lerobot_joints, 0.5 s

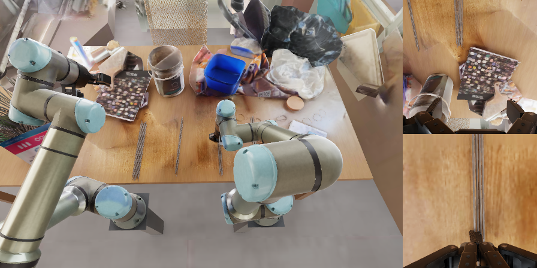R joints 98 -90 140 -140 -91 8, 327 -129 20, 0 0 -100, 0 100 0, 2. L joints 72 -127 111 -105 -83 -15, 378 355 423, 50 -3 -87, 1 100 -3, 88. Camera -174 -16 1038, 48 -1 -88, -2 -100 0
{"right_j1.pos": 97.7, "right_j2.pos": -90.4, "right_j3.pos": 140.3, "right_j4.pos": -140.4, "right_j5.pos": -90.8, "right_j6.pos": 8.4, "right_grip.pos": 2, "left_j1.pos": 71.8, "left_j2.pos": -126.6, "left_j3.pos": 111.3, "left_j4.pos": -104.5, "left_j5.pos": -83.3, "left_j6.pos": -15.4, "left_grip.pos": 100}

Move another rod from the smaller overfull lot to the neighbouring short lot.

{"right_j1.pos": 97.7, "right_j2.pos": -90.0, "right_j3.pos": 140.6, "right_j4.pos": -141.1, "right_j5.pos": -90.8, "right_j6.pos": 8.4, "right_grip.pos": 19, "left_j1.pos": 71.8, "left_j2.pos": -126.6, "left_j3.pos": 111.3, "left_j4.pos": -104.5, "left_j5.pos": -83.3, "left_j6.pos": -15.4, "left_grip.pos": 100}
